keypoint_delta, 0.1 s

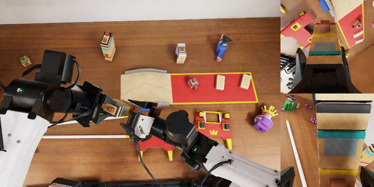R -36 597 169, -85 25 47, 34 -43 84, 76. L -82 537 169, 62 78 13, 36 -43 83, 31. Camera 793, 0 93 36, 100 0 0

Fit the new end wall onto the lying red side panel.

R493492504501493508502497499 L500500500489513474511487526
